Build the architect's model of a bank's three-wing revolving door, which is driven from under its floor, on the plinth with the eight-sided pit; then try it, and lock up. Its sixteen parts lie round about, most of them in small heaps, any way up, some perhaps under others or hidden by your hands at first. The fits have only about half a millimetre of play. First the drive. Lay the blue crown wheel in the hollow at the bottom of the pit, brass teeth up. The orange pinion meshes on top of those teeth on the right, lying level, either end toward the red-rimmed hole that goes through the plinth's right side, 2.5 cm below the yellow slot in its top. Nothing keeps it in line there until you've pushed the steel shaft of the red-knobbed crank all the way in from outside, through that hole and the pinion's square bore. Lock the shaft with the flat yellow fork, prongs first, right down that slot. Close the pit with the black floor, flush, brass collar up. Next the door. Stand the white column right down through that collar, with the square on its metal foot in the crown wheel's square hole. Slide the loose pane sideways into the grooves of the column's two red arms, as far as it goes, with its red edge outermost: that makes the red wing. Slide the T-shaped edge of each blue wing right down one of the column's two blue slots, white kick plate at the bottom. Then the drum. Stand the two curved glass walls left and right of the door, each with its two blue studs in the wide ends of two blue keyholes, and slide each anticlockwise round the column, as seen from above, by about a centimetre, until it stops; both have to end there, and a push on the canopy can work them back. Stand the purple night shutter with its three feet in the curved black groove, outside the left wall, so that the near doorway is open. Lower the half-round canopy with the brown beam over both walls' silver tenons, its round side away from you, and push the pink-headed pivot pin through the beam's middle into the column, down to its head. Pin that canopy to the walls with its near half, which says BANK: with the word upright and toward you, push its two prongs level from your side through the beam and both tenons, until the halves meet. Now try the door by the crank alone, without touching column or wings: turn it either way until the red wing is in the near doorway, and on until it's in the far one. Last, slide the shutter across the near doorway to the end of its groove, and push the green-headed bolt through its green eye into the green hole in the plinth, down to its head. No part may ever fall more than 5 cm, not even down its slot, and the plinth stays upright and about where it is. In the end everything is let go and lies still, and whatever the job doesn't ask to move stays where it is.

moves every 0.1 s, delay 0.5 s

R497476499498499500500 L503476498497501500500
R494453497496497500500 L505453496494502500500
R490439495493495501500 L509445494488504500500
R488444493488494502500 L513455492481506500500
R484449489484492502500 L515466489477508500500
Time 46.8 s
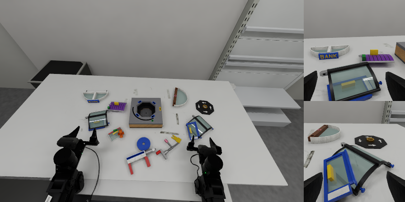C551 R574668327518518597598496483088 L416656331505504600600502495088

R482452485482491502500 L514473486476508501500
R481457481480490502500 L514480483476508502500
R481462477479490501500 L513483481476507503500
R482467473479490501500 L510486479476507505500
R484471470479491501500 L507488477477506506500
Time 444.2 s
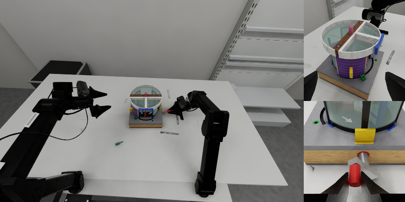C551 R530674373414551499499500600015 L447621350582536545548501412087

R499500498
hold
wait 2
R499501497
R499504496
R499505496
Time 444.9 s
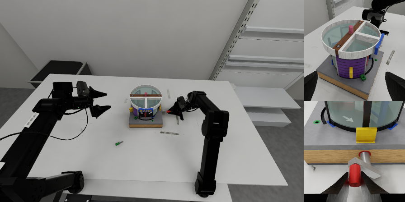C551 R530674373414551498499501600015 L447621350582536545548501412087

R499503497
R499504499
R499505499
R499507499
R499507500
R499508502
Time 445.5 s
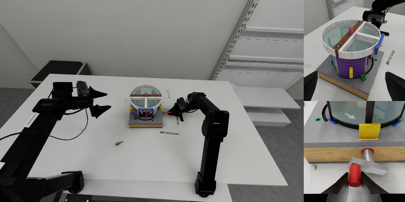C551 R530676372414551498499502600015 L447621350582536545548501412087

R499510503
R499511504
R499508505
R499507506
R499507508
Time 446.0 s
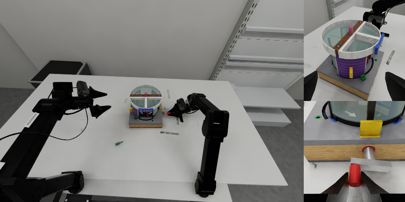C551 R530678371414551498499502600015 L447621350582536545548501412087

R499507510
R499505509503500500490
R499503509503500500490
R499502511503500500490
R499502512
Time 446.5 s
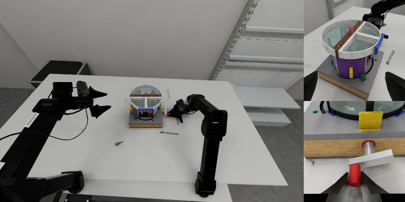C551 R530681372414550497499504600015 L447621350582536545548501412087

R499501510
R499499510
R499498511
R499497512
R499497509
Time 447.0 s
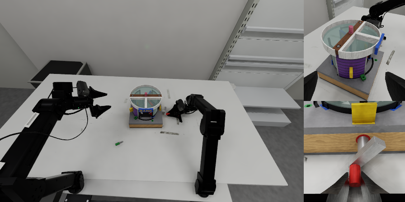C551 R530684375414551497498503600015 L447621350582536545548501412087

R499495508
R499494509
R499493509
R499494507
R499493505
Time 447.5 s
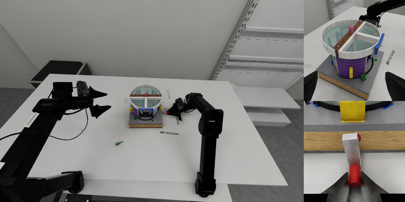C551 R530684378414551497498502600015 L447621350582536545548501412087

R499492505
R499491505
R499493504
R499494502
R499493502
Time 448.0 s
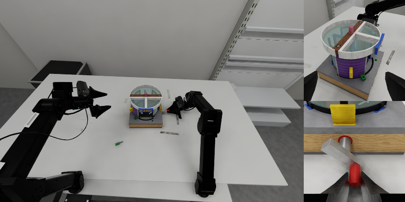C551 R530682381414551498498500600015 L447621350582536545548501412087

R499492503
R499494502
R499494501
R499493501
R499490501
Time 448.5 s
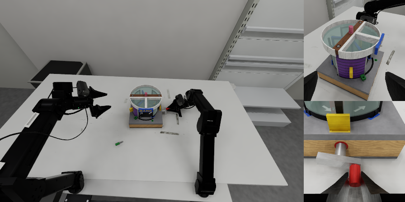C551 R529679383414551498498500600015 L447621350582536545548501412087

R499491501
R499491500
R499490498
R499488497
R499490498
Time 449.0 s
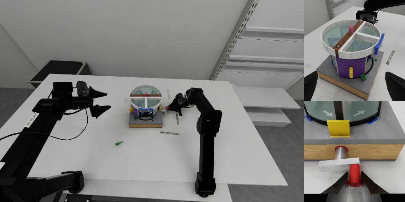C551 R529677383414551497498501600015 L447621350582536545548501412087

R499492498
R499492496
R500491495
R499493497
R499494497
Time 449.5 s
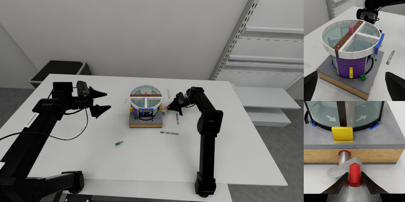C551 R530674382414551497498502600015 L447621350582536545548501412087

R500494496
R500494494
R499495496
R499496496
R500496495
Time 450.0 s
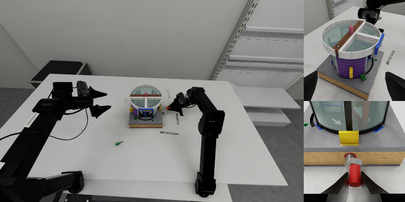C551 R530673379414551497498502600015 L447621350582536545548501412087

R500497494
R499497496
R499498496
R500499495
R500500494
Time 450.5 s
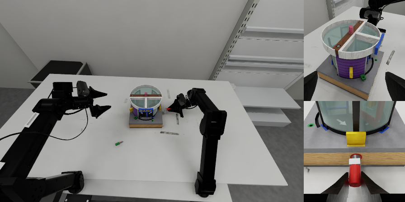C551 R530673376414551497498502600015 L447621350582536545548501412087

R499499496
R499500497
R499502496
R499503496
R499502497
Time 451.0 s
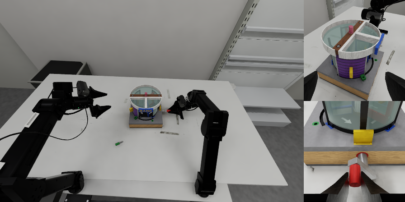C551 R530674373414551498498501600015 L447621350582536545548501412087

R499503498
R499504498
R499506498
R499505499
R499505500
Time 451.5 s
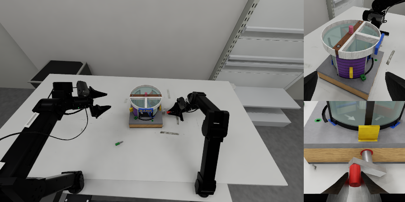C551 R530676372414551498498501600015 L447621350582536545548501412087

R499507501
R499509502
R499509502
R499510504
R499509506
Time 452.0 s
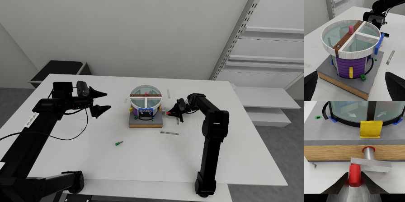C551 R530677371414550498499501600015 L447621350582536545548501412087

R499509508
R499507507
R499505509
R499504510
R499503512
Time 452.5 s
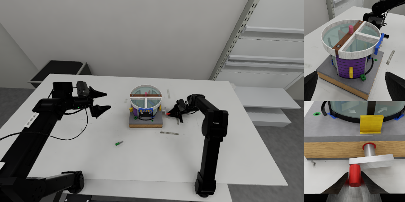C551 R530680372413550498499503600015 L447621350582536545548501412087

R499501510
R499499507
R499498505
R499498505
R499498505
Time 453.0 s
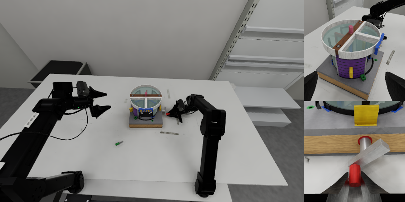C551 R530683374414551497498503600015 L447621350582536545548501412087

R499498505
R499498504
R499498504
R499498504
R499498504502500500521 L504514505499500501460
R499498504502500500521 L508528510498500503460
R500500504502500500516 L508530512498500504460
R516502502500501497500 L509530512499500504472
R525497502499502497500 L511531510500500504484
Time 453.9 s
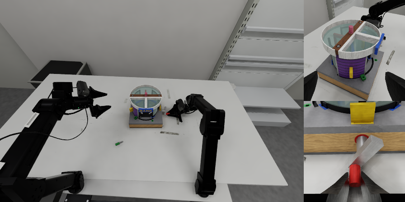C551 R530683374414551497498503600015 L447621350582536545548501412087

R523496500499501497500 L510529510499500504495
R522488498499501496540 L511528510500500504500
R523479496499503495540 L513529509500500504500
R524475496499504494537 L513529508500500504500
R516469494500506494518 L515524510
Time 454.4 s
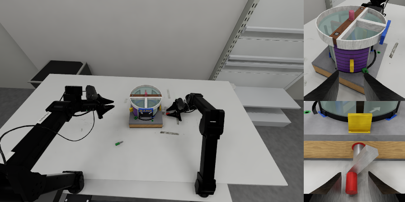C551 R531680376412548499499500600035 L452636354580542542547500412027

R507468491499508494507 L519521511500500501500
R503466491499510494500 L521520512
R502479494499508495500 L514513509501499501500
R501481492498509496500 L505504505
R500478489498511496500 L501499503
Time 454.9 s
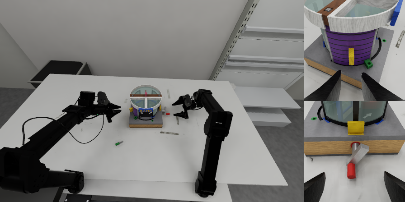C551 R539669376414551504504499600086 L458650357578548540546501411027

R499469488500513497500
R500478493501510497500
R500482491500510498500
R499479487499512499500
R498470484501514500500
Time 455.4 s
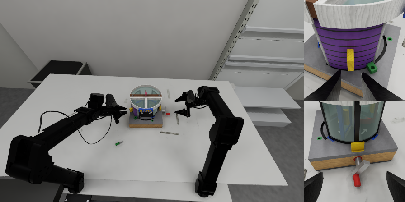C551 R538654371417554515517500598087 L464656360577549541546501411027

R500479491501511500500
R501483490501511501500
R500482485501512503500
R499474483503513503500
R500481490502510502500
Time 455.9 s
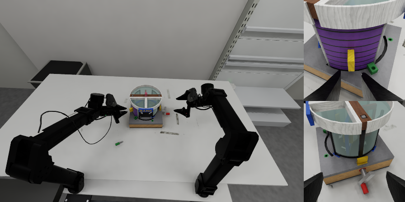C551 R535640364419552529533498595087 L464655360577549541546502411027

R502488492501509502500
R502492492500508503500
R502490492502508503500
R502491494502507502500
R503493496501506501500
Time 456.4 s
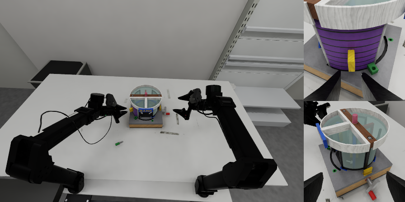C551 R533629356421546541545498589087 L464655360577549541546502411027

R503495498501506500500
R503496499501506500500
R503495499502505500500
R504495499502505500500
R504496499502505500500
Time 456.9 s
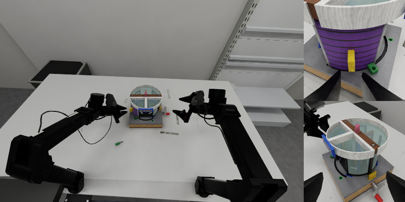C551 R532625351421540546551502586087 L464655360577549541546502411027

R504498501502505499500
R504500503501504498500
R504501504501503498500
R504501504501503498500
R505501504501503498500
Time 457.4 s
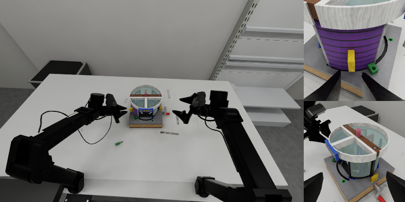C551 R531622348421538549554503584087 L464655360577549541546502411027

R505500504501503498500
R504500503501503498500
R503499502
R501498501
hold
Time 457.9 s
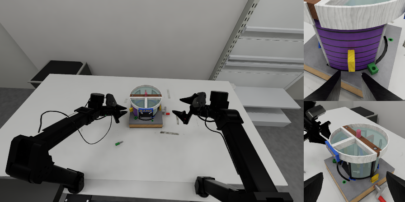C551 R531623348422538550555503583087 L464655360577549541546502411027

hold
L506504503
L511507506
L511508506
L507504505
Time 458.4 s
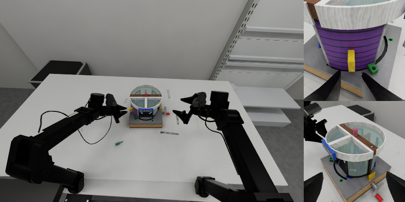C551 R532623349424539552557502582087 L464655360577549541546502411027

L506503504
L506503504
L506504503
L504502502
L503502502
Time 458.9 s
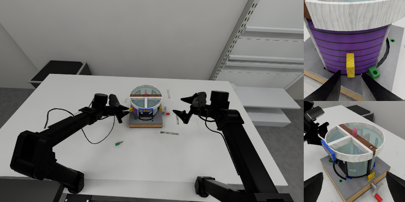C551 R532623349424539552557501582087 L467658362577549541546502411027

L504503503
L504503503
L504503503
L502501502499500500473
L501501500499500500473
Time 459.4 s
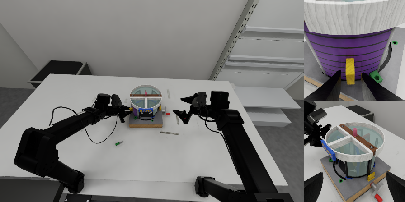C551 R532623349424539552557501582087 L470659363577549541546502411027

L500501499499500500487
L500501499499500500491
L500501499499500500491
L500501499499500500491
hold
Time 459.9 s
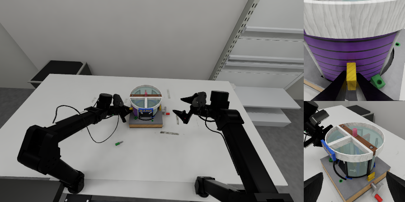C551 R532622349424539552557501582087 L471660364577549541546502411010

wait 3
L501501497500498500491
L503501495500495500491
L504500495500493500491
L503500497500495500491
L503500497500495499491
L504500495500494499491
L505500494499493499491
L504500496499496500491
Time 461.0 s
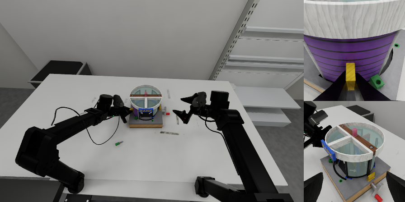C551 R532622349424539552557501582087 L472660362575549545551501414010

L504500496499496499491
L505501494499495499491
L506501493500493499491
L505500495500496499491
L505500496499495499491
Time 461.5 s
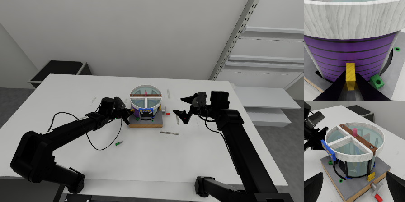C551 R532622349424539552557501582087 L474660361571549551558501419010

L506500494499494499491
L505501494500493500491
L506500495500493499491
L507500495500493499491
L506500495499493499491
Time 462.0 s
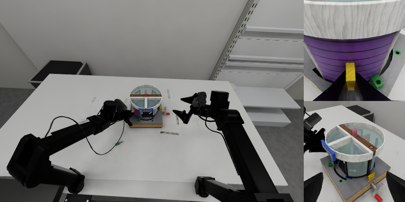C551 R532622349424539552557501582087 L475660359566549558566501425010

L507500495500493499491
L507500495500493499491
L506500496500493499491
L507500496500493499491
L508500496500492499491
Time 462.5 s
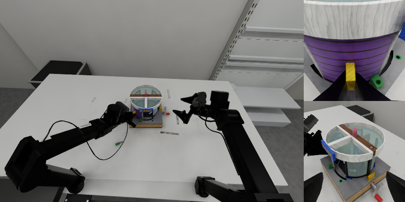C551 R532622349424539552557501582087 L478660357558549566575501434010

L507500496500493499491
L507500497500493499491
L500500500500500500491
L500500500500500500491
hold
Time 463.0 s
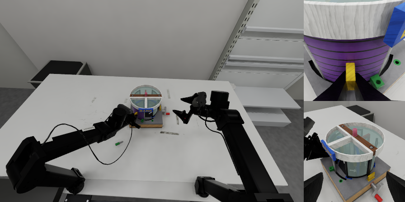C551 R532622349424539552557501582087 L480660355548549573583501444010

hold
hold
hold
L503500498500498500491
L506500497500495500491
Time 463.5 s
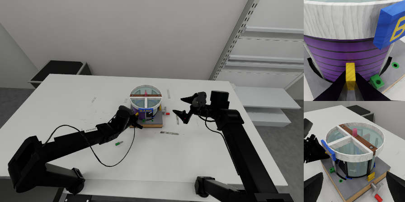C551 R532622349424539552557501582087 L481660354545549575586501448010

L506500497500493499491
L507500497500494499491
L508500497499494499491
L508499497499495499491
L507499497500496499491
L508500497500496498491
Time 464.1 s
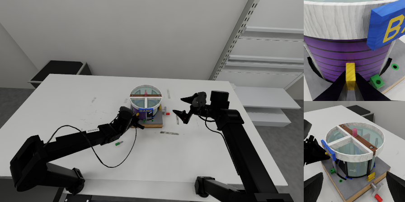C551 R532622349424539552557501582087 L483660354540548578589501454010

L509499498500495498491
L510499498499495498491
L508499498499497498491
L509499498499496498491
L510499498500494498491
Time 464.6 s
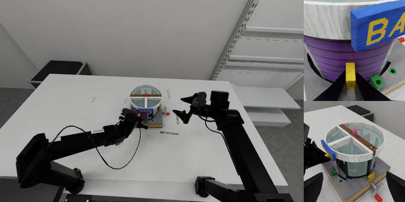C551 R532622349424539552557501582087 L485660353532548582593501463010

L510499498500494498491
L510499498500494498491
L511499498499494498491
L510500499499494498491
L510500499499494497491
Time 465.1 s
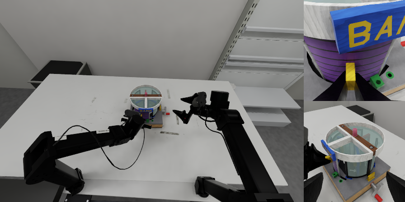C551 R532622349424539552557501582087 L488660352523549584596501473010

L511500499500493497491
L510500499500493498491
L510500499499493498491
L510500499499493497491
L510500500499494497491
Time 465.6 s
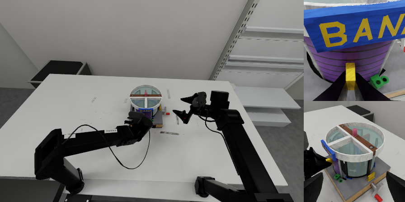C551 R532622349424539552557501582087 L491660352512549586599501485010

L510500500500495498491
L511500500500498498491
L512500501
L514500502499501496491
L500500500500500500491
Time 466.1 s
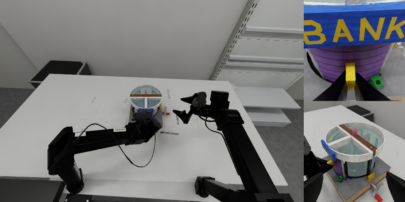C551 R532622349424539552557501582087 L494660352501549587600501499010

L500500500500500500491
hold
hold
hold
hold
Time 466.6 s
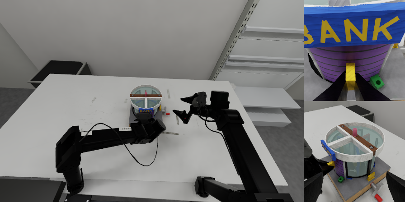C551 R532622349424539552557501582087 L495660351496548588600504502010

L502501500500501500517
L502501500500501500517
L501500500500500500513
L498498501
L497498501
L497499501
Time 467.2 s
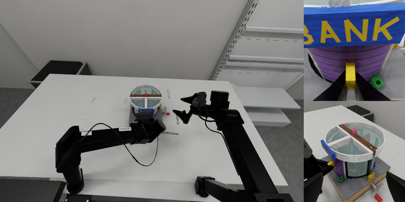C551 R532622349424539552557501582087 L495660351496548588600504502012

L497499501
L498494491
L500489482
L495485473498502500512
L488484468496504500512
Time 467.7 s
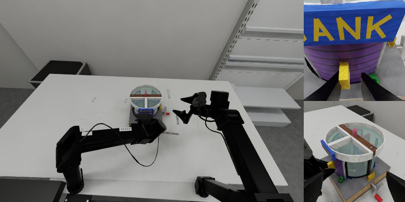C551 R532622349424539552557501582087 L496660351497549587600504501025

L488489476495504500507
L482500483492508501500
L472508487490513502500
L480505493493511500500
L484505494494513499500
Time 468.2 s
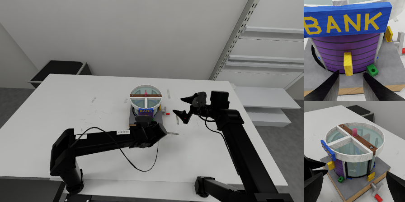C551 R532622349424539552557501582087 L493655342498550587600505499036

L479511491494517500500
L474512491494520502500
L476513492495521503500
L476514492495521504500
L476515492495522505500
